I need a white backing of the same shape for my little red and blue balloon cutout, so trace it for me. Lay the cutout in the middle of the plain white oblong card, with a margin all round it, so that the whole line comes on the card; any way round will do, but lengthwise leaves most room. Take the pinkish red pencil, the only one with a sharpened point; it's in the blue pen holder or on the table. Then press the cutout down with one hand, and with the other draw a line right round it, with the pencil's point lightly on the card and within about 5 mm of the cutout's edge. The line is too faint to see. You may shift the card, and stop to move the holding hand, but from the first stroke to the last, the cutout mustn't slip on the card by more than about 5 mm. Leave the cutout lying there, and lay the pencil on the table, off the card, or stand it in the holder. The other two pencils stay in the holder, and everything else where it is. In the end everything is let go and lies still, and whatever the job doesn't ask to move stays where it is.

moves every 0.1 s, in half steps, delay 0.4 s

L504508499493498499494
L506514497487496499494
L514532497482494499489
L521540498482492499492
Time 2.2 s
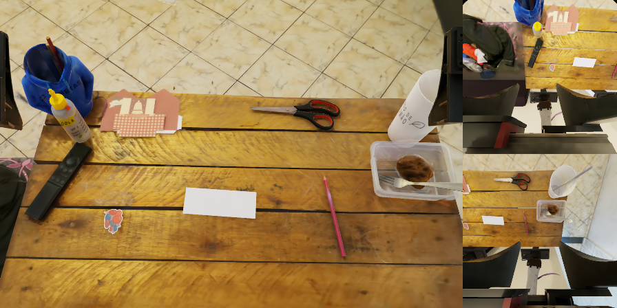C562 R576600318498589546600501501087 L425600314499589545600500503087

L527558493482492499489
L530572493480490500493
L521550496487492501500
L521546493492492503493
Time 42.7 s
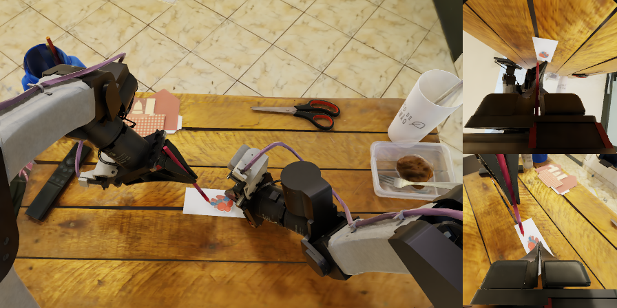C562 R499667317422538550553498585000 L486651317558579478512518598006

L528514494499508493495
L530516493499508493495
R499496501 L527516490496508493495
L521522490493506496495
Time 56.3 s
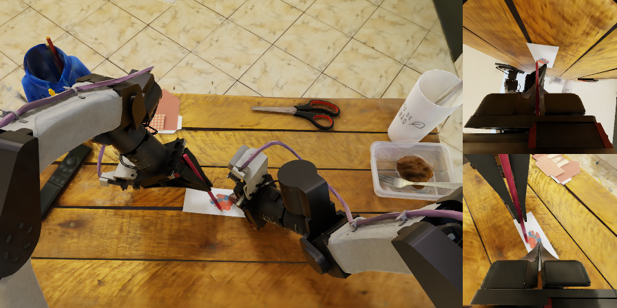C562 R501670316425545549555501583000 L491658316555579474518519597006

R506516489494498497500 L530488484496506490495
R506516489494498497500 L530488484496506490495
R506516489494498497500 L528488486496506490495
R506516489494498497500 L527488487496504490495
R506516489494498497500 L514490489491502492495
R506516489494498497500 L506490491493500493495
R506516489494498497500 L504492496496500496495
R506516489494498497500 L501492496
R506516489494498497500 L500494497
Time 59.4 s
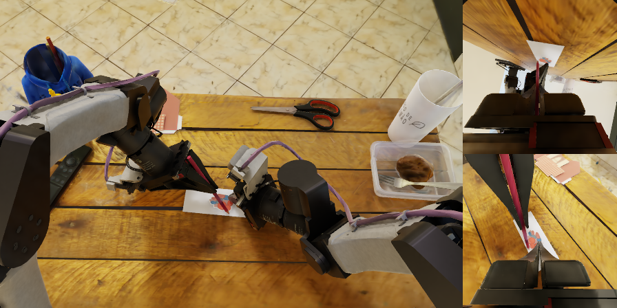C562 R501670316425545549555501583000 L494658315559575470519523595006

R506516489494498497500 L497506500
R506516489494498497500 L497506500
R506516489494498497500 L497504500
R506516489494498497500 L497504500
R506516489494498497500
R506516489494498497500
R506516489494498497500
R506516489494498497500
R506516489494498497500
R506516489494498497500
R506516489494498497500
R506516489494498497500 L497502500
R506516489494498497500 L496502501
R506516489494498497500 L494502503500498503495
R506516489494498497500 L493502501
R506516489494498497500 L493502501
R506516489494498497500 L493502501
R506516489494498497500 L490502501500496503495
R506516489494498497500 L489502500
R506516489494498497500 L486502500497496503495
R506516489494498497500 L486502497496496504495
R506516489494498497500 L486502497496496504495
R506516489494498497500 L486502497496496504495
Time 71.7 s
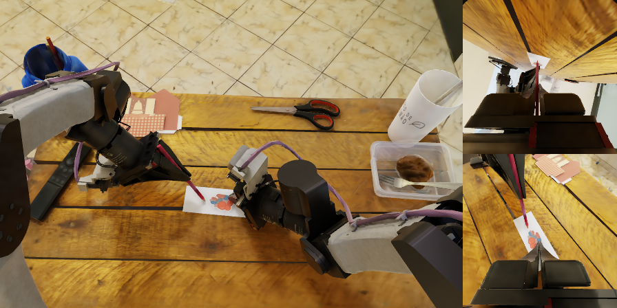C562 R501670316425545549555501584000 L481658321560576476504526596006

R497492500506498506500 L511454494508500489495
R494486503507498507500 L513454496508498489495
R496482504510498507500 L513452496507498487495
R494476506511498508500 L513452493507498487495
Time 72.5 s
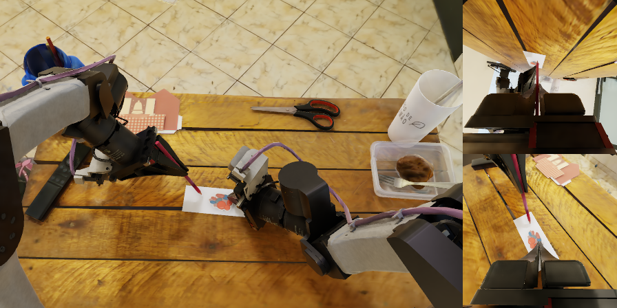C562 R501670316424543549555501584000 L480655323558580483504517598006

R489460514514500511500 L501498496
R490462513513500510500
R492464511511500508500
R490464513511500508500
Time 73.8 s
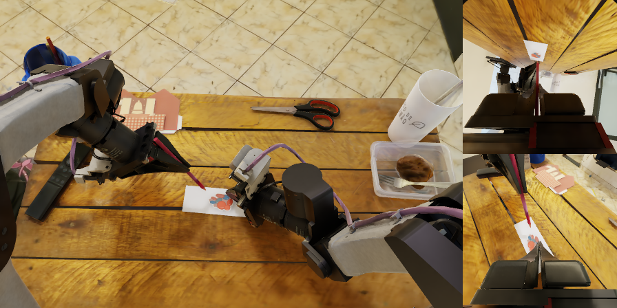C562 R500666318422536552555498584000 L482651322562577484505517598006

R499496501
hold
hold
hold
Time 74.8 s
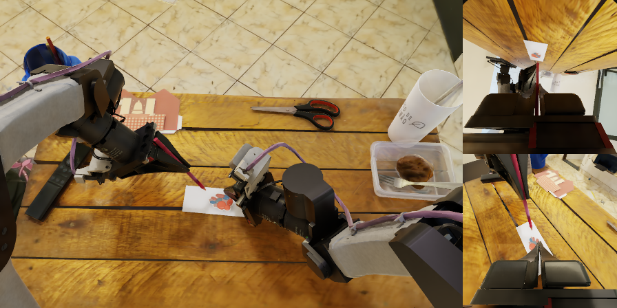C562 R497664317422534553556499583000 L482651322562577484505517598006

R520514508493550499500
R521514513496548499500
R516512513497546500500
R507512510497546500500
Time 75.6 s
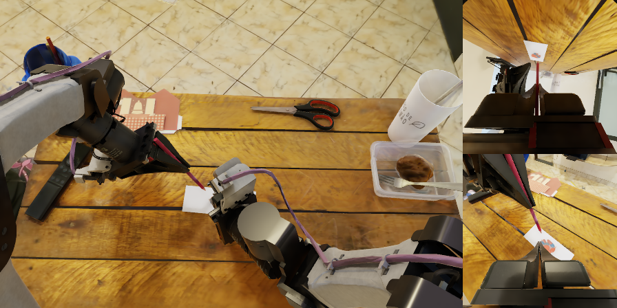C562 R492663312444535575581504558000 L482651322561577484505517598006

R518508515501524499500
R514510511501516496500
R511512508500512494500
R510514507501508493500
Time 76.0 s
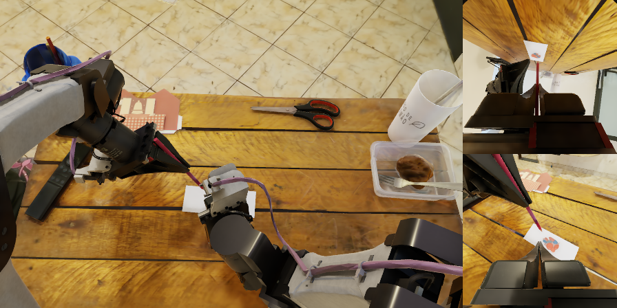C562 R492665313458536583590507543000 L482651322561577484505517598006

R507510504500506494500
R503506503
hold
hold
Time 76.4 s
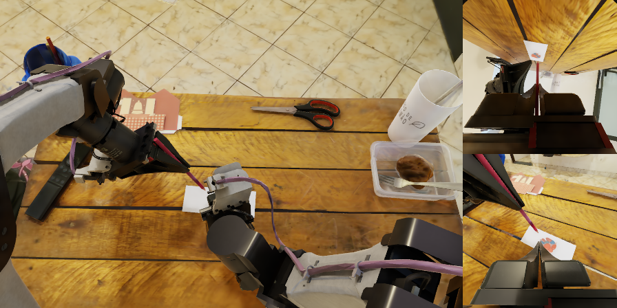C562 R493666314463536585592506538000 L482651322561577484505517598006

hold
hold
hold
R500508503499500496500 L507500504503500497495
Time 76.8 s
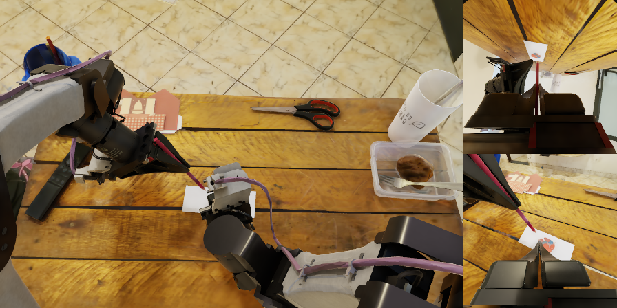C562 R494666314465536586593505536000 L482651322561577484505517598006

R499514507496500493500 L511500508506500494495
R499510507497500494500 L523500506507504496495
R500502506 L534502497506508494495
R501498504 L544506484501514496495
R501500504 L548510477499516496495
R501500504 L547512476497514497495
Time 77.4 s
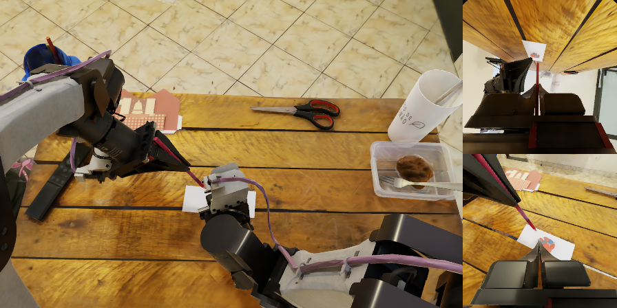C562 R493668314466539586593503536000 L482651323561578486505514599006

R501500504 L544514479499514496495
L537512483499510496495
L531512483496508496495
L527512484494508497495
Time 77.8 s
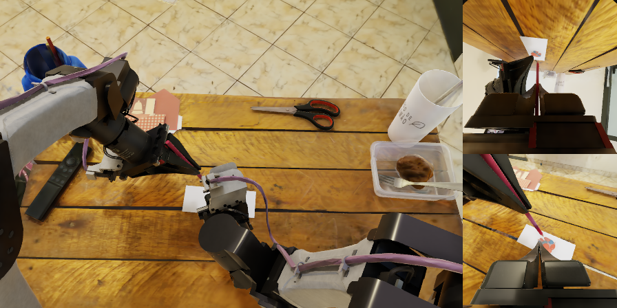C562 R493668314466539586593503536000 L488652320560578482513513598006

L525512483494508497495
L525512486496506496495
L520508491499504496495
L516512493496502496495
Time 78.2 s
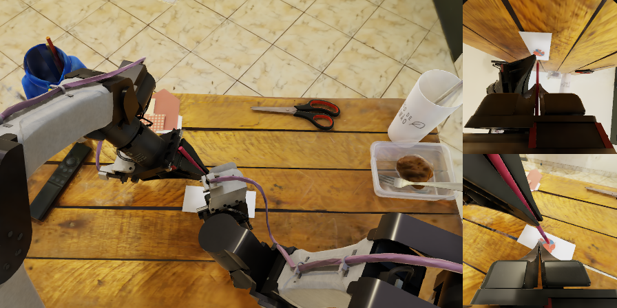C562 R493668314466539586593503536000 L492653318559578479518513598006

L511518494494502497495
L511520494491502497495
L511514494494502497495
L511508494
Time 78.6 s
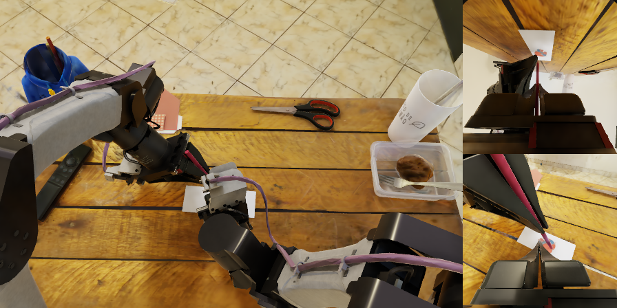C562 R493668314466539585593503536000 L494654317559578477520513597006

L513502496
L513502496
L513502496
L510502496
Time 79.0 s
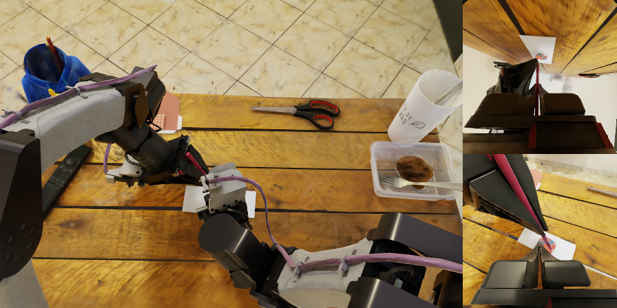C562 R493668314465539585593503537000 L494656317558577476520515597006

L506502497
hold
hold
hold
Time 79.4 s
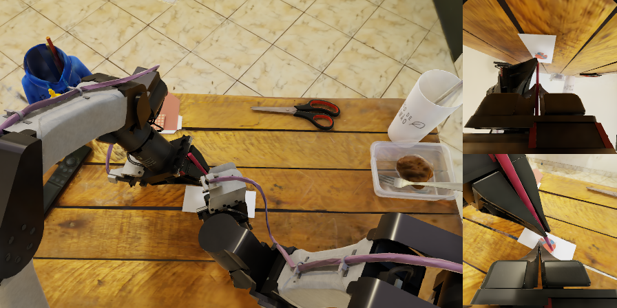C562 R493668314465539585593503537000 L495656317559577475521515597006

hold
hold
hold
hold
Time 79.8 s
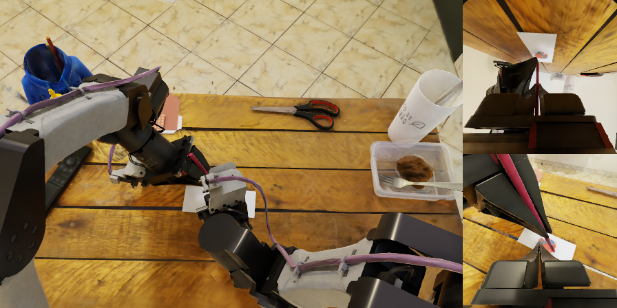C562 R493668314465539585593503537000 L495656317560576475522515597006

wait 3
R503506500499500496500
R507512499496500493500 L499504499
R508516497496500490500
R510518496494498489500 L499502499
R507516496496498490500 L499508499
R506514497494498492500 L499514499497500503495
R506516494494500492500 L497516500
R510520493494500489500 L494516503496498501495
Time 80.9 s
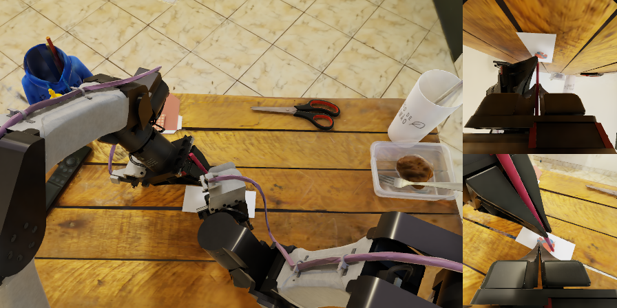C562 R494670314467542585593500537000 L495656317560576475522515597006

R511522491494500489500 L493512504
R511522491494500492500 L492506506
R513522490494500492500 L489506506500496503495
R513522490494500492500 L489506506
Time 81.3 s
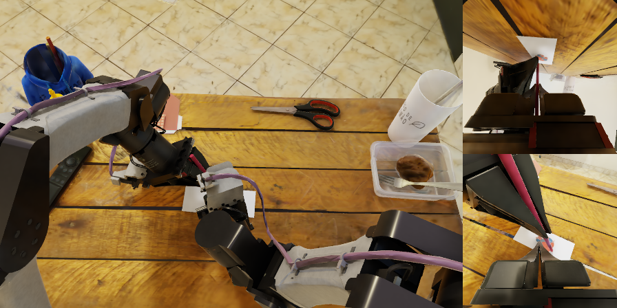C562 R494670314468544584593498537000 L495658317559576474522517596006

R513522490494500492500 L490506504
R513522490494500492500 L490506504
R513522490494500492500 L490506504
R513520490496498493500 L490506504
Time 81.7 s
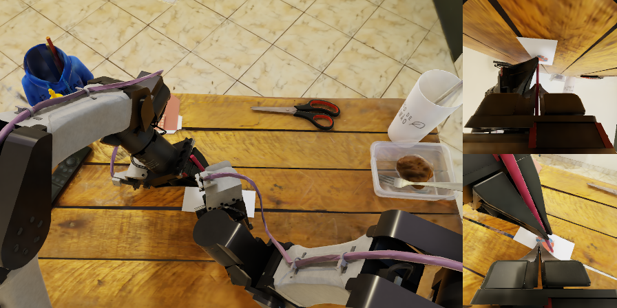C562 R494670315468544584593497537000 L496658317560575473522517596006

R513520490496500493500 L492506503
R513520490496500493500 L492506503
R513520490496500493500 L494504503
R511518491497500494500 L494504503
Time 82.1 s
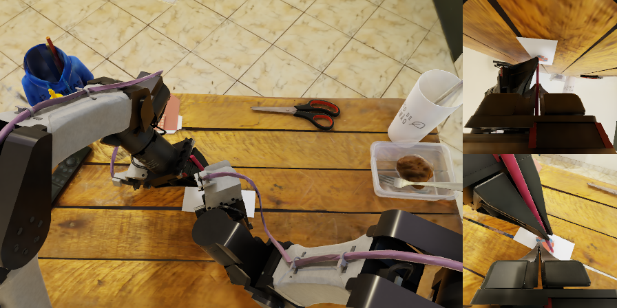C562 R494670315468545584593497537000 L496658317560575473521517596006

R511518491497500494500 L494504503
R511518491497500494500 L496504501
R513518493497500494500 L496504501
R513518493497500494500 L496502501
R513518493497500494500 L496504501
R513518493497500494500 L497502500
R513518493497500494500 L497502500
R513518493497500494500
R513518493496500493500
R513518493496500493500
R510516493
R510516493497500494500
R510516493 L496502501
R511516491497500494500 L496502504
R513516493497500494500 L496502504
R511516494497500494500 L497502506
R513516493497500494500 L496502507503500500495
R510516493497500494500 L496502510
R511516491497500494500 L496502510506500500495
R513516493497500494500 L497502511
R513516493497500494500 L497502514507500499495
R513516493497500494500 L500502517507500499495
R513516493497500494500 L499502518510500499495
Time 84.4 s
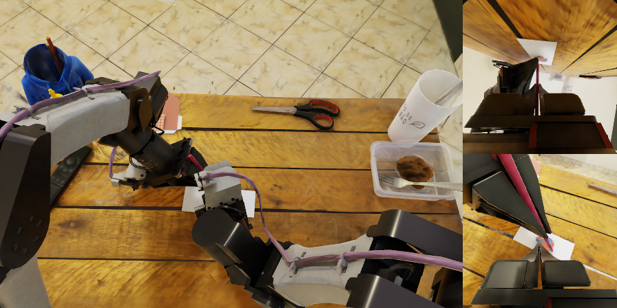C562 R494670315468545584593497537000 L495658317561575474520517596006

R513516493497500494500 L500502520510500499495
R513516493497500494500 L500502517510500499495
R513516493497500494500 L500502514507500499495
R511516491497500494500 L500502511
R511516491497500494500 L499502510
R511516494497500494500 L499502510
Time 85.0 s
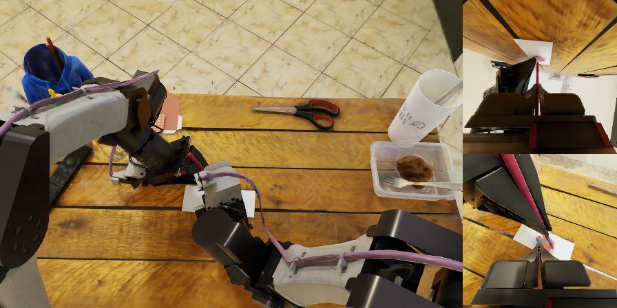C562 R494670315468545584593497537000 L495658318562575476520515597006

R513516493497500494500 L499502510
R513516493497500494500 L499502510
R511516494497500494500 L499502507
R511516494497500494500 L500502506
R511516491497500494500 L500502506
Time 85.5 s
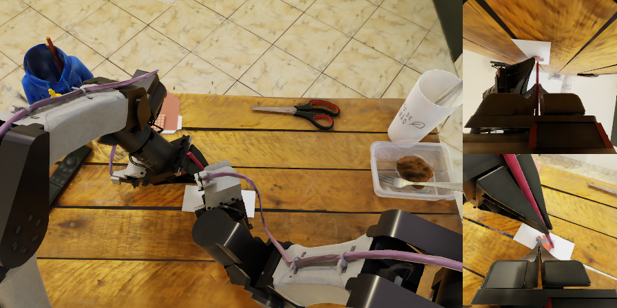C562 R494670315468545584593497537000 L495658319562575477519514597006

R511516491497500494500 L500502506
R513516493497500494500 L499502504
R511516494497500494500 L499502504
R513516493497500494500
R510516493497500494500
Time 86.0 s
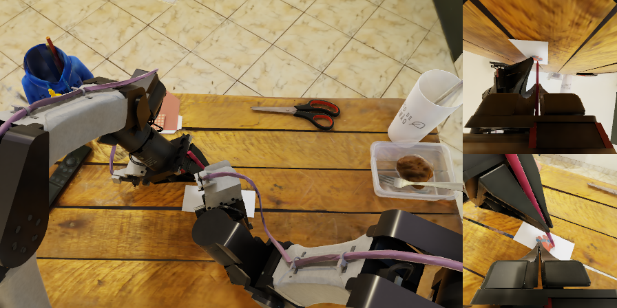C562 R494670315469545584593497537000 L495658319562575477519513597006

R511516491497500494500
R511516494497500494500
R511516494497500494500
R513516493497500494500
R511516491497500494500
R510516493497500494500
R513516493497500494500 L500502503
R513516493497500494500 L501502504501500501495
R513516493497500494500 L501502507
R513516493497500494500 L501502507503500500495
R511516494497500494500 L500502508
R513516493497500494500 L500502506503498500495
R511516491497500494500 L501502507
R511518491497500494500 L500502506501498499495
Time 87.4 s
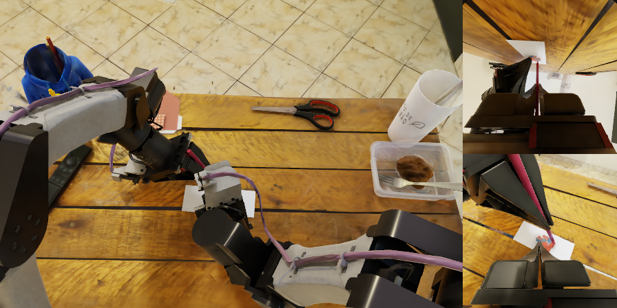C562 R494670315469545584593497537000 L495658321562576479520511597006

R513516493497500494500 L501502504501500499495
R513518493497500494500 L500504506503500500495
R513516493497500494500 L501504504
R513518493497500494500 L501504504501498499495
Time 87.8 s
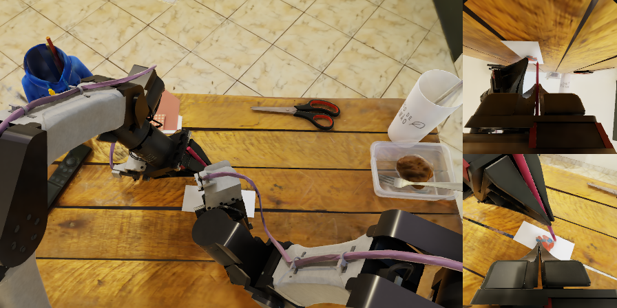C562 R494670315469545584593497537000 L495658322562576481519508598006

R511516494497500494500
R511516491497500494500 L500504497
R511516491497500494500 L501504490
R513516493497500494500 L501504490
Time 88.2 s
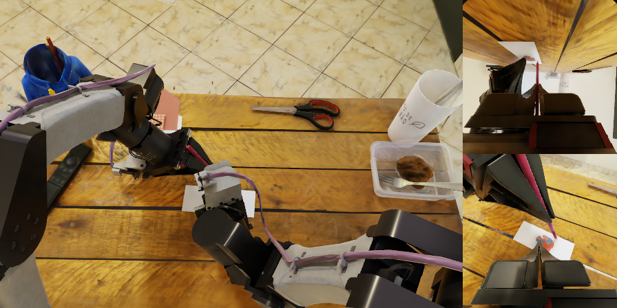C562 R494670315469545584593497537000 L495658324563576484519505598006

R511516494497500494500 L501504490
R511516494497500494500 L501504490
R513516493497500494500 L501504490
R511516491497500494500 L501504490
R511516491497500494500 L501504490
R513516493497500494500 L501504490
R511516494497500494500 L501504490
R511516494497500494500 L501504490
R513516493497500494500 L501504490
R513516493497500494500 L501504490
R511516491497500494500 L500504489494500500495
R510516493497500494500 L501504487493500501495
R511516494497500494500 L501504487493500501495
R511516494497500494500 L500504486493500501495
R511516494497500494500 L500504486492500500495
R511516491497500494500 L500504486492500500495
R511516491497500494500 L499504487492500500495
R510516493497500494500 L499502487493500501495
R511516494497500494500 L499502487493500501495
R513516493497500494500 L500502489494500500495
R513516493497500494500 L500504489
R513516493497500494500 L500502492
R513518493497500494500 L500502492
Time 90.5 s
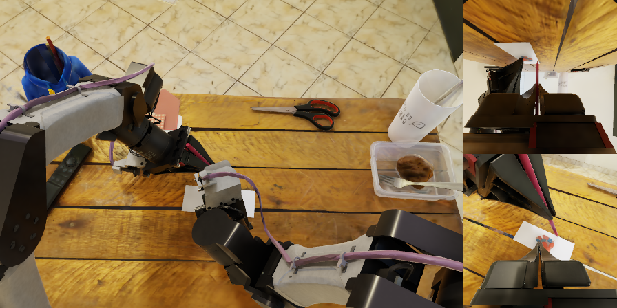C562 R494670315469545584593497537000 L494658324563576485518505598006

R513518493497500494500 L501502493
R511516491497500494500 L500502494
R511518491497500494500 L501502496
R511516494497500494500 L500502497
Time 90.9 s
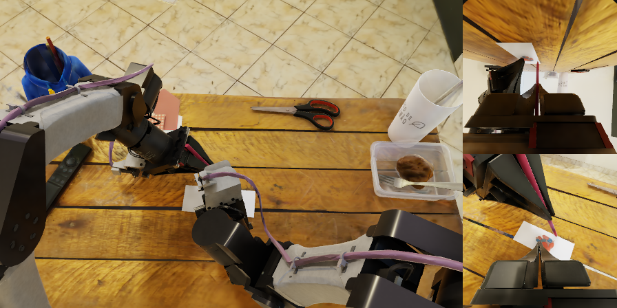C562 R494670315469545584593497537000 L494658324563576484518506598006

R513516493497500494500
R513516493497500494500
R513516493497500494500
R513518493497500494500
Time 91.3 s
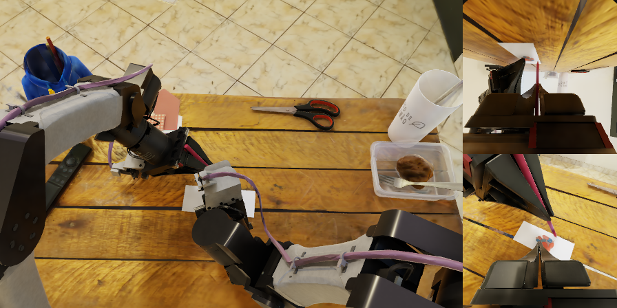C562 R494670315469545584593497537000 L494658324564575484517507598006

R510516493497500494500
R511516491497500494500 L500502497
R511516494497500494500 L499502496499500501495
R511516494497500494500 L499502496
R511516494497500494500 L499502496497500503495
R511516491497500494500 L496502496
R511516491497500494500 L494502497496500501495
R511516494497500494500 L493502499
R513516493497500494500 L492502503499498501495
R513518493497500494500 L492502506
R511516491497500494500 L490502504499496501495
R513516493497500494500 L486502506
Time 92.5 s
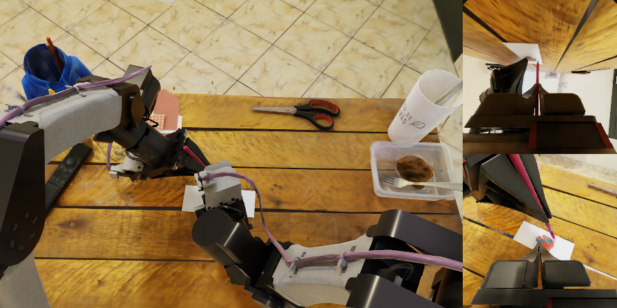C562 R494670315469545584593497537000 L493658322563575481517510598006

R513516493497500494500 L484502507499496501495
R513516493497500494500 L485502510500496503495
R513516493497500494500 L482502510497494503495
R513516493497500494500 L479502510497494503495
